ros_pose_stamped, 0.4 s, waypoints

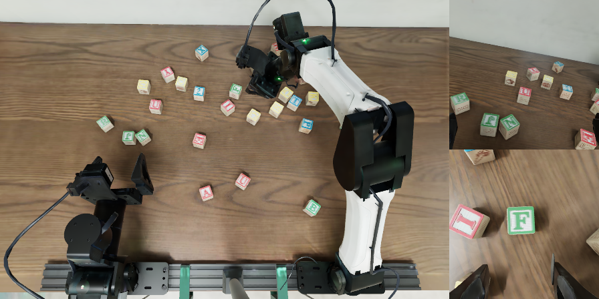R 492 -56 90, 21 45 -87, 92 -40 2, 44. L 245 247 179, 99 -2 -15, 1 -98 20, 96. Camera 62 34 787, 32 -2 -95, 0 -100 2
right_pose: {position: {x: 0.4916, y: -0.0562, z: 0.0901}, orientation: {x: -0.807, y: -0.532, z: -0.220, w: 0.133}}
right_gripper: {position: 0.0437}
left_pose: {position: {x: 0.2450, y: 0.2469, z: 0.1794}, orientation: {x: 0.755, y: 0.071, z: 0.648, w: 0.073}}
left_gripper: {position: 0.0965}

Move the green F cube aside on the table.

right_pose: {position: {x: 0.4942, y: -0.0434, z: 0.0730}, orientation: {x: -0.797, y: -0.546, z: -0.211, w: 0.149}}
right_gripper: {position: 0.0429}
left_pose: {position: {x: 0.2450, y: 0.2469, z: 0.1795}, orientation: {x: 0.754, y: 0.071, z: 0.648, w: 0.073}}
left_gripper: {position: 0.0971}
